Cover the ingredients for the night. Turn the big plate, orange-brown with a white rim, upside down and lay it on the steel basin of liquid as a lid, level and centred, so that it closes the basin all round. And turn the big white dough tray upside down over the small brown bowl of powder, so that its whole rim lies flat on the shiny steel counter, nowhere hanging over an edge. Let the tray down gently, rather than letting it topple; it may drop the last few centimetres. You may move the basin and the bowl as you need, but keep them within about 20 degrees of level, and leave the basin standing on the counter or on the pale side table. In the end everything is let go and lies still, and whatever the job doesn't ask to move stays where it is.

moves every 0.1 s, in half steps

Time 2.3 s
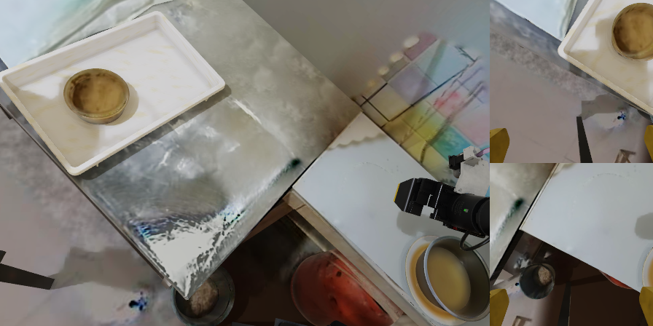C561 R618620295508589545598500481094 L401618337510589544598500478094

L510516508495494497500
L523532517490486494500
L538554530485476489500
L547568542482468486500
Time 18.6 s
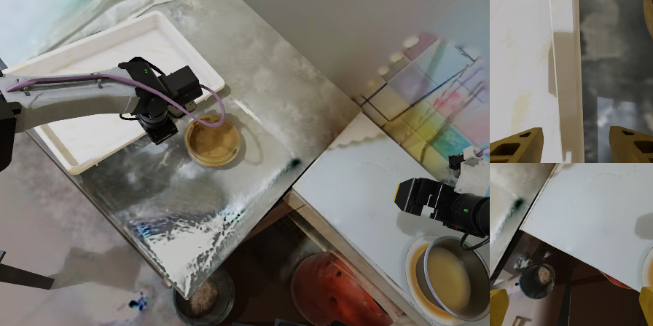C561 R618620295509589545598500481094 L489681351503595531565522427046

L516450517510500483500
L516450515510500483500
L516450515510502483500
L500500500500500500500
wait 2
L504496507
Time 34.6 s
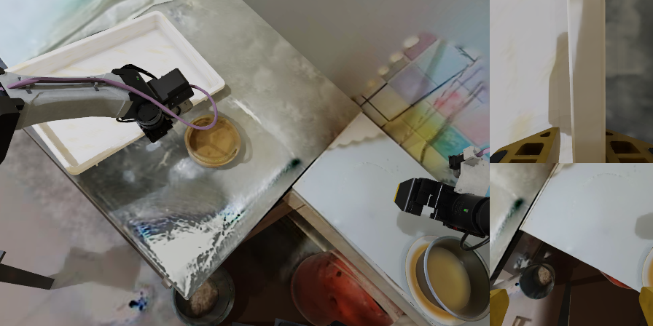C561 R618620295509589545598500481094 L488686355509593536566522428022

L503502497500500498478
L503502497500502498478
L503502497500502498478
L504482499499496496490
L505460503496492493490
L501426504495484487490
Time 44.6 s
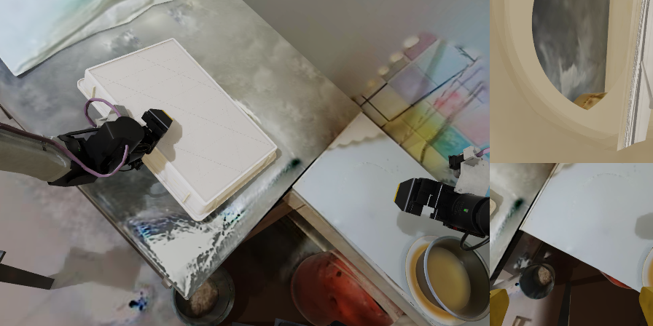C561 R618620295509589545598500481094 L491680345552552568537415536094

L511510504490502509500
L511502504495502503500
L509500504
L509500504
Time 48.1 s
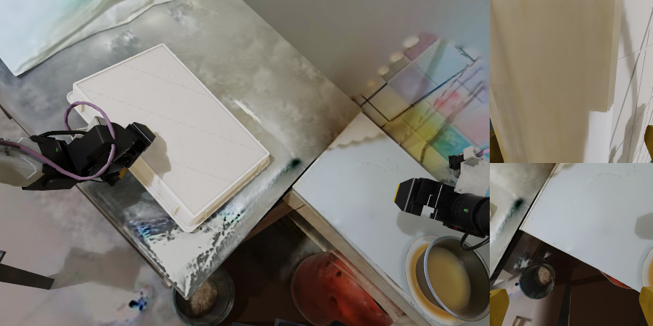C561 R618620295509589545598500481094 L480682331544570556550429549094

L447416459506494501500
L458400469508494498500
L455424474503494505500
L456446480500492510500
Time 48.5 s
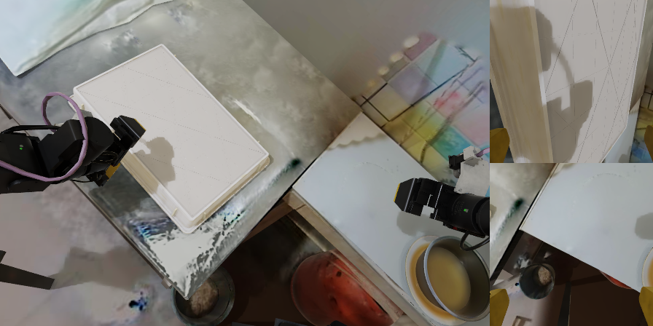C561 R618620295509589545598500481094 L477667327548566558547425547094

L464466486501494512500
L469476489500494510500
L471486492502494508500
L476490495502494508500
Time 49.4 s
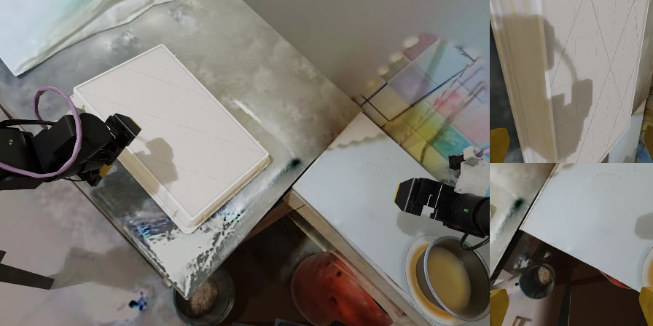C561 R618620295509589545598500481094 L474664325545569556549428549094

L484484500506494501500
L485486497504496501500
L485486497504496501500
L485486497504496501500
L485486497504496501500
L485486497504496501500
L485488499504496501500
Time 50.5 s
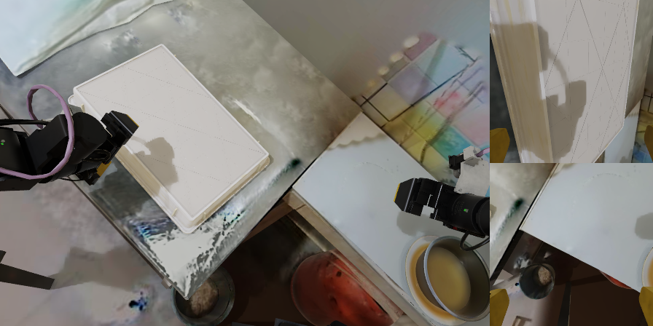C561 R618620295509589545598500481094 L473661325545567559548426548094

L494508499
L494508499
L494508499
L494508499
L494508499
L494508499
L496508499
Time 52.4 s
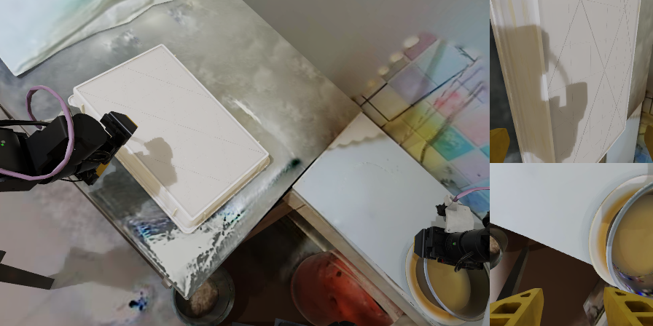C561 R648653277524596511595478480040 L473662325544568559549427548094

R587582459470494478491 L498504499
R578576463473494480500 L498504499
R560562476477494483500
R550554484480496486500
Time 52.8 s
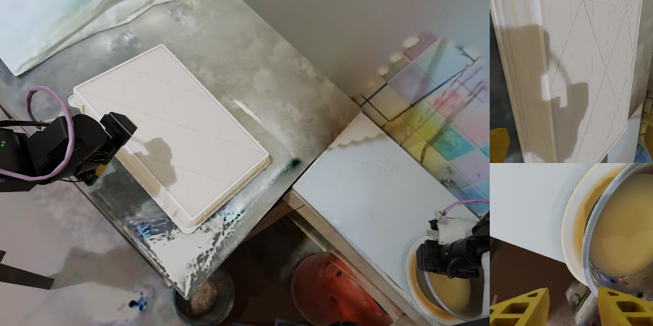C561 R658665272531595499594469485035 L472662325543568559549427548094

R533540490485496489500
R523530493490498492500
R512518491492498494500
R508512492493500497500
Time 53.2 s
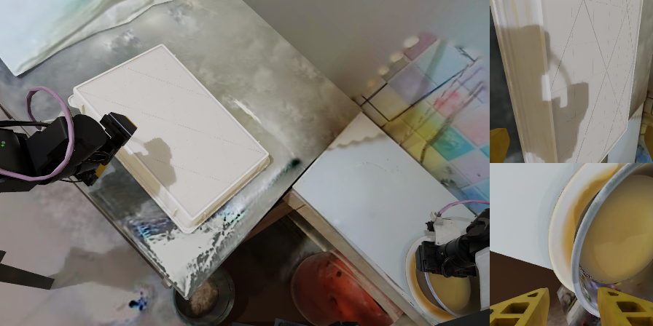C561 R662668272535594497593465487035 L472663325543568559549427548094

R504512491494500499500
R500510490494500501500
R500510490492500502500
R500512490492500502500
R500512490492500502500
R498510490494500501500
R498510490494500501500
R498510490494500501500
R498510490494500501500
R498510490494500501500
R497510488494500501500
R504526483490500502500
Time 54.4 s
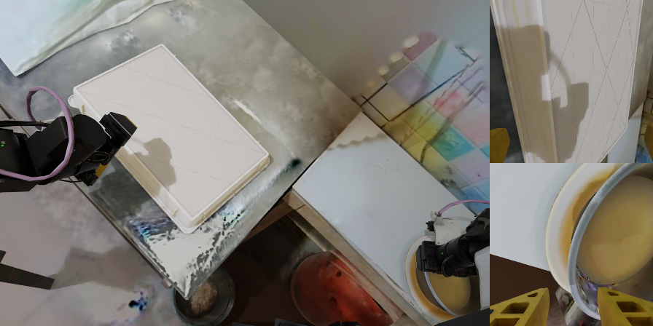C561 R662669272536593497592464487035 L472662325543568559549427548094

R509542477489500505500
R516564474489500505500
R521576475489500505500
R520570481492500502500
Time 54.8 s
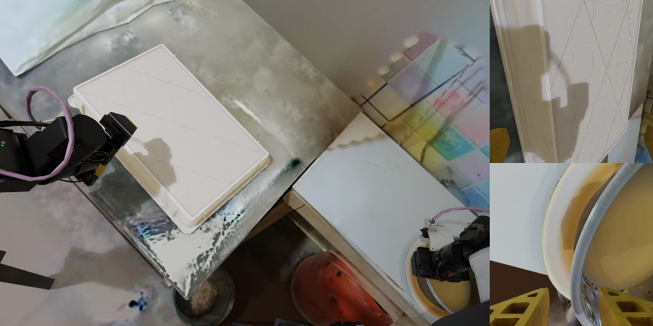C561 R664677269533594493593466487035 L472663325543568559549427548094

R520556489
R515536494
R511526495
R508514500500498498500
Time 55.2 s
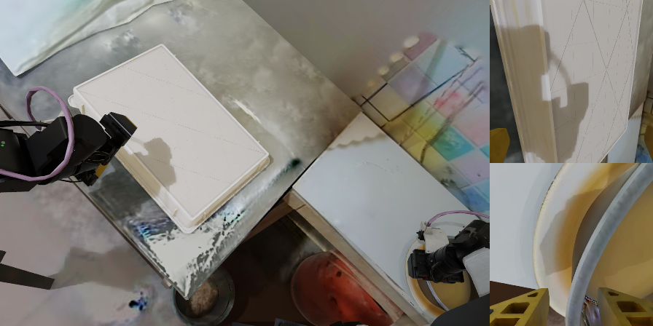C561 R667681269535594494593465488035 L472663325543568559549427548094

R504506501502498500500
R500506500
R497508497
R497508495
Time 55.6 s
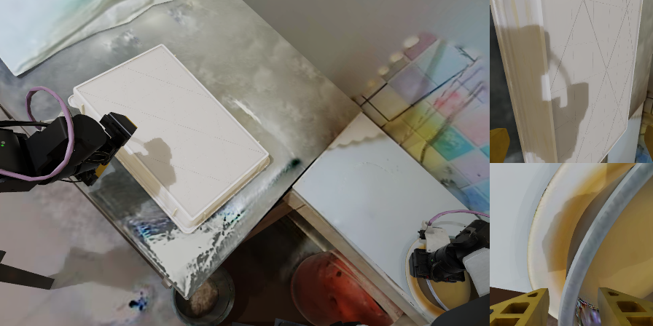C561 R668681270536593495592463488035 L472663325543568559549427548094

R495508495
R494508493
R494508493
R495508495
R495508495
R494508493
R494508493
R494508493
R495508495
R495508495
R495508495497500503465
R495508495497500503465
R495508495497500503487
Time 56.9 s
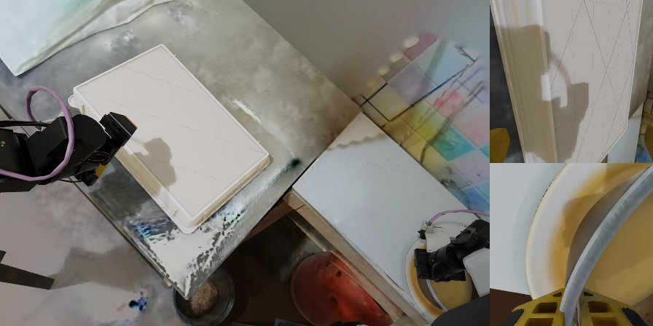C561 R668681270537593496592463489005 L472663325543568559549427548094

R490510492
R492508494
R492508494
R501498494500504500496
R509488496499504496496
R522468499501504487496
R535450502503504479496
R549420509505504468496
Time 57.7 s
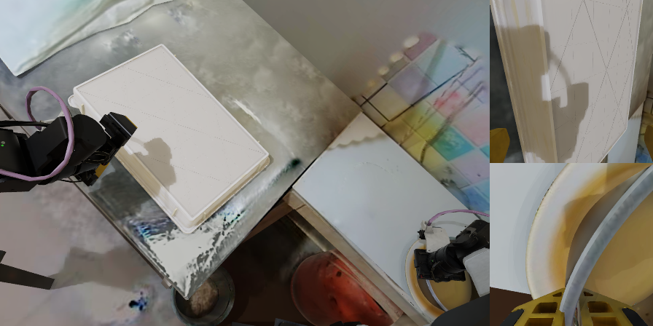C561 R668681270537593495592463490005 L472663325543568559549427548094

R565392515506504457496
R550372536509498459496
R533354552509492459496
R515350571511486458496
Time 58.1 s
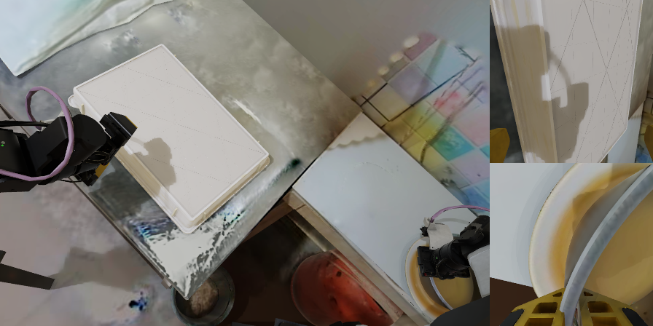C561 R667676273537593496593463494005 L472663325543568559549427548094

R500356586511484458496
R488376589512486462496
R483392584512488464496
R482408578513490466496
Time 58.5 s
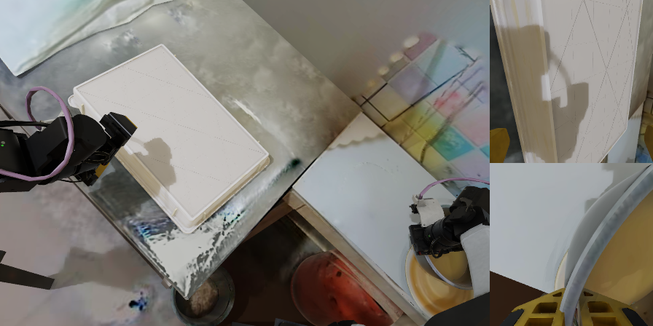C561 R659669285538592502592462505005 L472663325543568559549427548094

R482414580513492466496
R485416586516492465496
R487422592518492463496
R488432595518492465496
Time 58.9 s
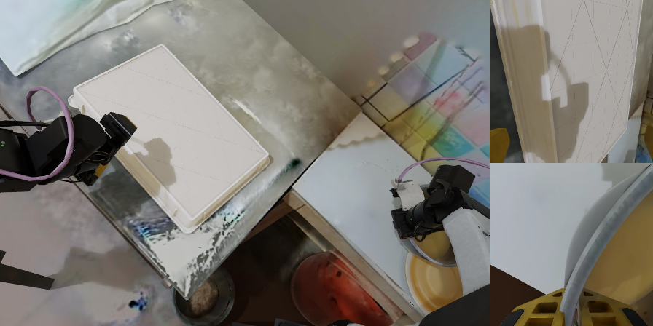C561 R646668296537592507591462517005 L472662325543568559549427548094

R486444596517494467496
R486452598517494469496
R484454598519492469496
R488452595521492468496
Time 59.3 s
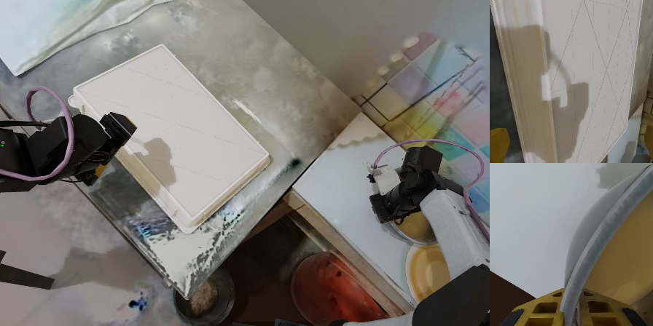C561 R635671306536593510589463527005 L472662325543568559549427548094

R493450594523492468496
R513454583525494467496
R529458571527496467496
R542466558525502467496
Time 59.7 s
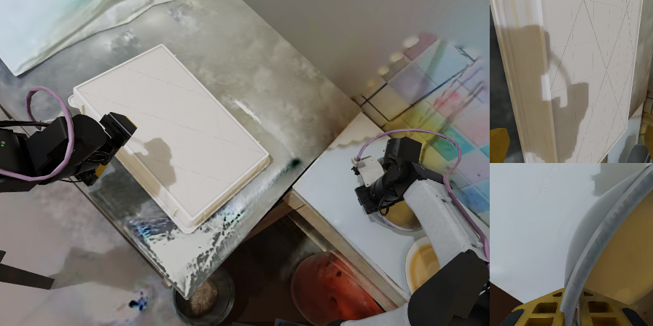C561 R630674313535593514587462532005 L472662325543568559549427548094

R544478547523504468496
R537494536518504471496
R534500531514502474496
R526496525511500479496
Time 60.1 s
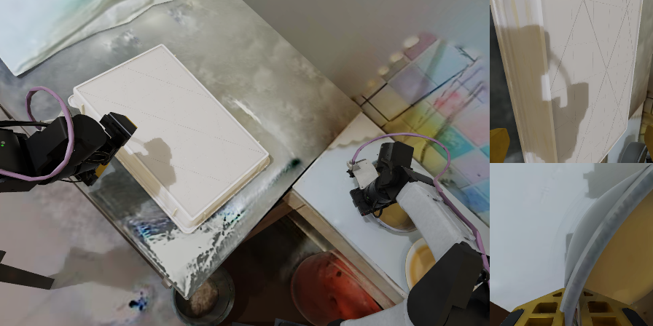C561 R630680312535593513587462533005 L472662325543568559549427548094

R520490524510500483496
R511486522510498489496
R504490518507498494496
R496498511504496499496
R491506504500496502496
R491506504
R491504506
R493504506500496502530
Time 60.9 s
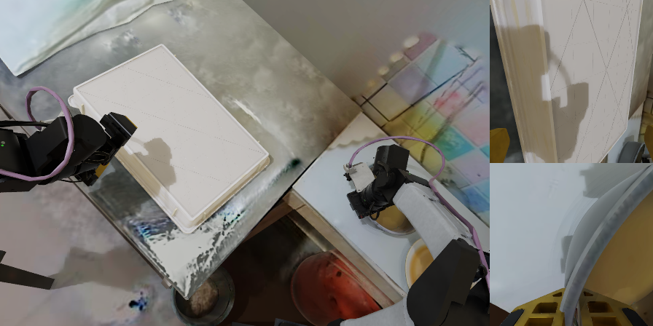C561 R630682311535593512587463534005 L472663325543568559549427548094

R493504506500496502530
R493504504500496502520
R495504503
R494504501
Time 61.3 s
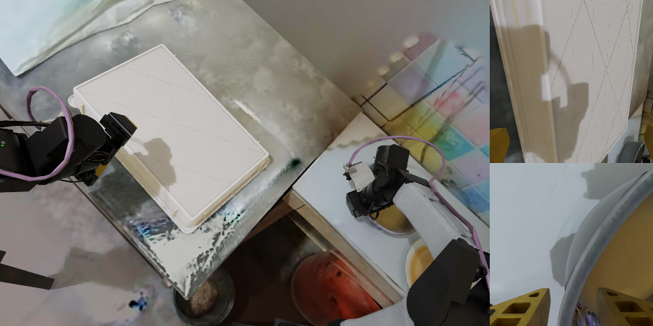C561 R629682312534593513587464534033 L472663325543568559549427548094

R494504501
R496504501
R496504501
R496504501
R496504501
R496504501
R496504501
R496504499
R496504499
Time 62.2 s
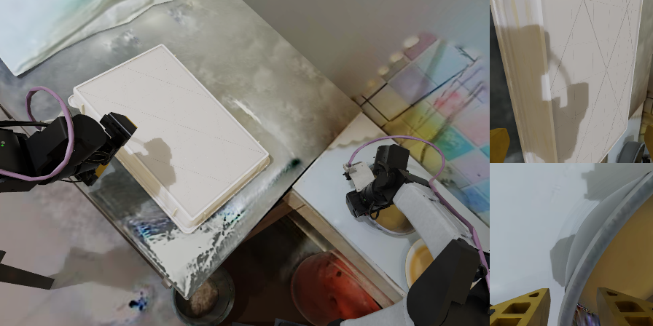C561 R629682312534593513587464535033 L472663325543568559549427548094

R496504499
R498504499
R498504499
R498504499
R498504499
R493496497
R491490496
R486474493
R484458492
R479434491
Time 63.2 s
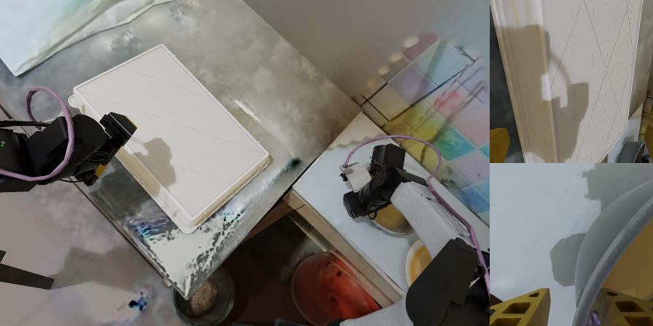C561 R627682311533594510586466538033 L472663325543568559549427548094

R478410493
R482412500515514505500
R486430501521524511500
R497450488523538519500
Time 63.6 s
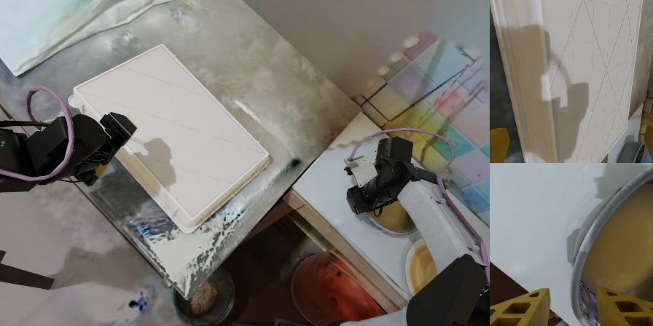C561 R624674311531594514588466532033 L472663325543568559549427548094

R506456480527548527500
R525452465532558530500
R540452452536564531500
R548462433534564531500
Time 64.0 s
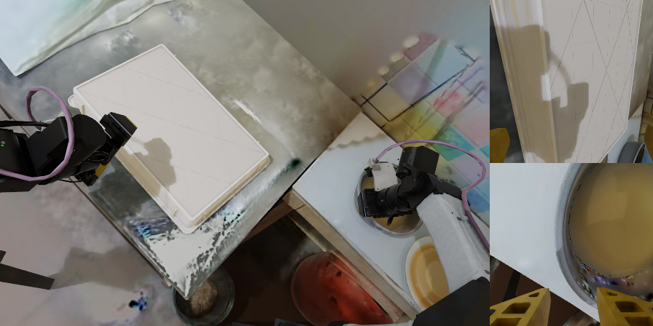C561 R627670307524595518596475508033 L472662325543568559549427548094

R549470429533562533500
R551476428534562531500
R551480428534560531500
R550484426536560529500
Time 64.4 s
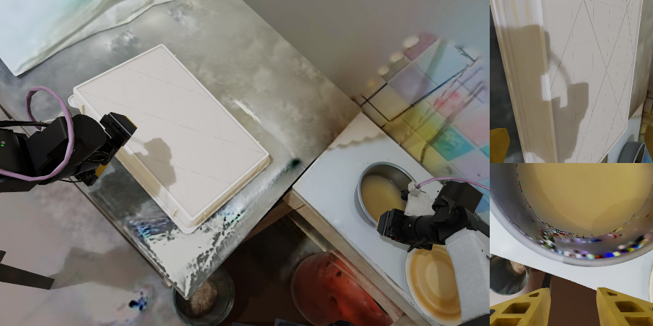C561 R637668291515596524595493468033 L472662325543568559549427548094

R551486428537558526500
R551490430537558524500
R552492432539556524500
R554496434538556522500
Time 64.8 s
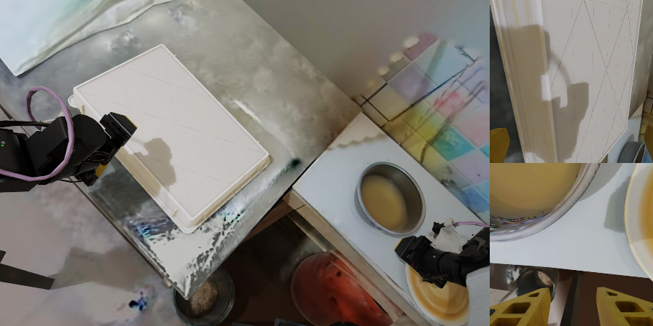C561 R645670278512594532581509442033 L472662325543568559549427548094

R554496434538556522500
R554498434540556519500
R556498433539556517500
R556506433539556517505
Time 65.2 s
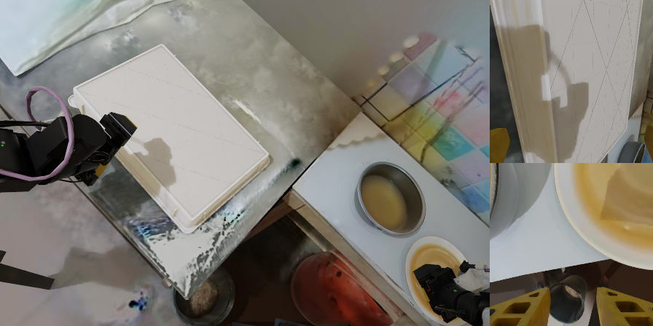C561 R656672263515589543552530420034 L472662325543568559549427548094

R556512433540554519505
R556518431540554519500
R556518431540554519500
R552520434539554517500
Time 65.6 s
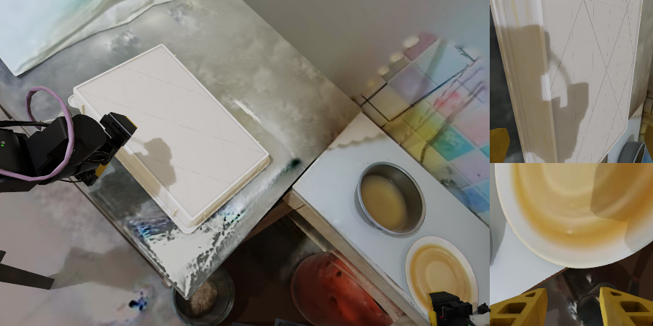C561 R664678249519584551521548415037 L472662325543568559549427548094

R551520437539554517500
R547520446541556517500
R544520453541556517500
R537514473541550515500
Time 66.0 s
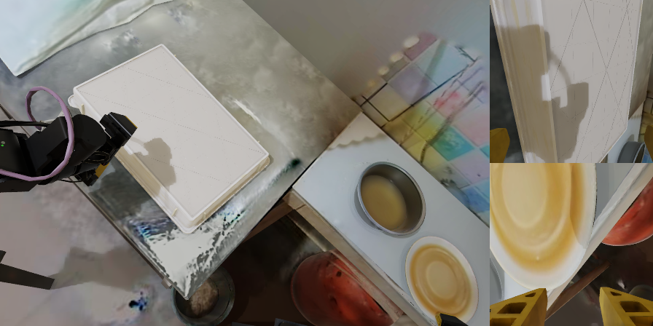C561 R670684239526577558490562422037 L472662325543568559549427548094

R530512487539544516500
R521504503534536513500
R519498510531530511500
R513492511524522507500
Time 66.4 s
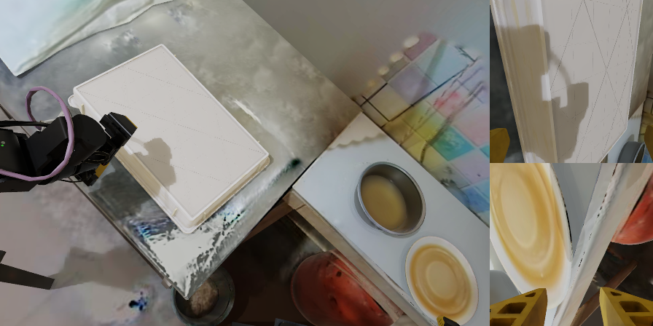C561 R672687239530572563473569433037 L472662325543568559549427548094

R512490507519516504500
R509490504513510503500
R507490503511508502500
R504492501508506500500
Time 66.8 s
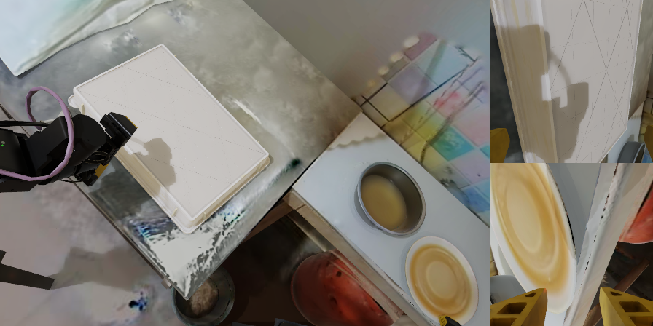C561 R673686239532569564468572439037 L472662325543568559549427548094

R504492501506504499500
R502492500506502499500
R502492500
R502492500506502499500
R502492501
R502492501
R502492500
R502492500
R502492500
R502492500
R508492506506502499500
R513492511508504498500
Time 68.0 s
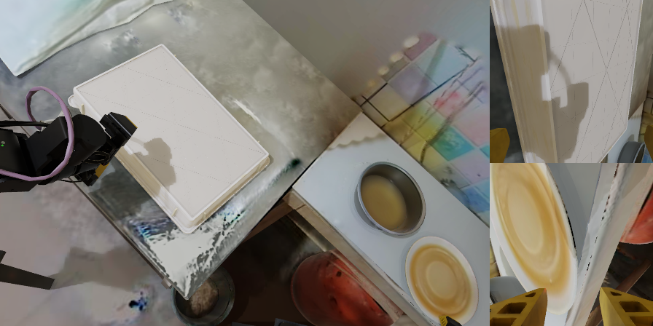C561 R674686240533569565467573439037 L472662325543568559549427548094

R520498522510504498500
R524506531510504498500
R522510534508502500500
R521508528506502499500
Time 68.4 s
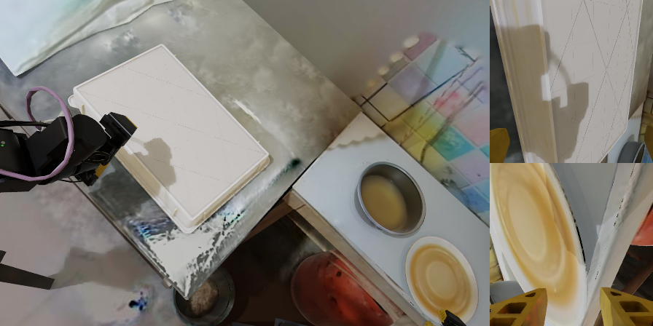C561 R676688243533568566466574441038 L472662325543568559549427548094

R521502518505504497500
R517498510503504497500
R512500505501502498500
R505504503498500499500
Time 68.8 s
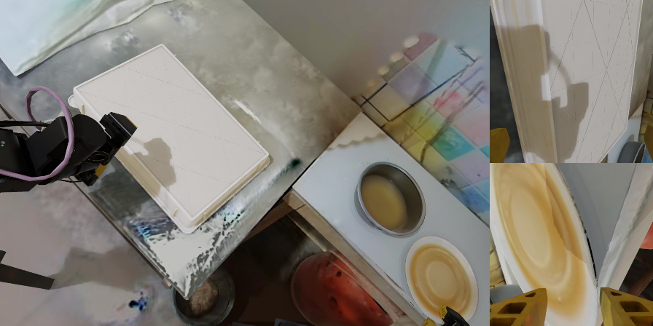C561 R678689245534567566467574442038 L472662325543568559549427548094

R504504501
R504502501
R504502499
R504502499
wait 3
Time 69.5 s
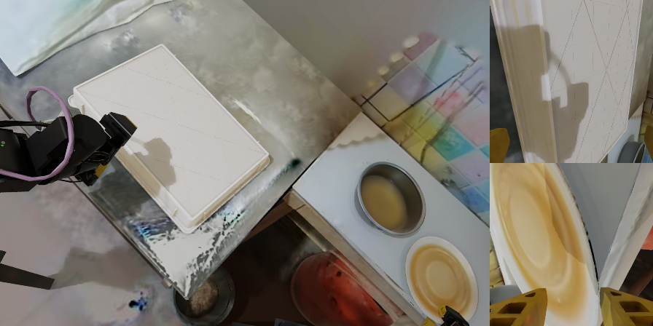C561 R678690246534567566467574442038 L472662325543568559549427548094

hold
R501500498500500500462
R501500498500500500462
R500500500500500500484
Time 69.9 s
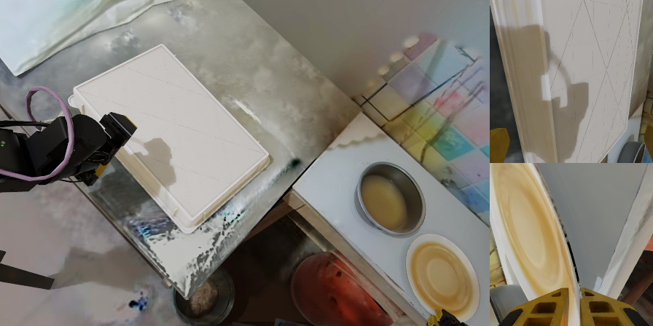C561 R678689246535566567468575442006 L472662325543568559549427548094

R499504496497500503494
R499504496497500503494
R499504496497500503494
R501486498495500495494
R504468501491498488494
R508438508488496474494
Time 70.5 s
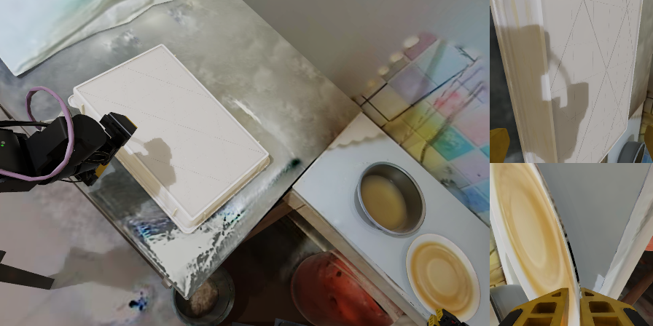C561 R679688246535566566469575442006 L472662325543568559549427548094

R514410515483494463494
R520384522477492448495
R524374525473492439500
R523372527466494434500
